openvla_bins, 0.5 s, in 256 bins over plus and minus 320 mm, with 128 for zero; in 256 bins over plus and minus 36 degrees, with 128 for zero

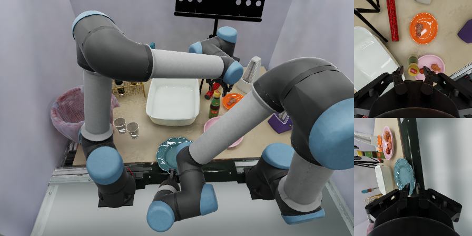R -14 242 861, 11 -8 99, -9 99 9, 22. L 195 -128 1032, 1 66 75, 81 43 -40, 58. Camera 867, -1 -67 -75

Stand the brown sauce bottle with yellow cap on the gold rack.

128 128 128 128 128 128 66 128 128 128 129 127 129 120
